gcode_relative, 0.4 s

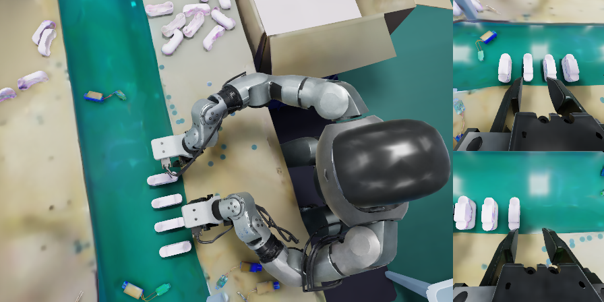R 384 -130 86, 57 4 -82, 6 -100 0, 39. L 362 32 93, 76 1 -65, 4 -100 3, 39. Camera 266 48 864, -3 -21 -98, -99 16 0

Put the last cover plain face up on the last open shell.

T1 G91 G1 X-2.7 Y-5.4 Z2.8 A0.0 B0.0 C0.0 S40.4
T2 G91 G1 X0.0 Y0.0 Z0.0 A0.0 B0.0 C0.0 S40.4
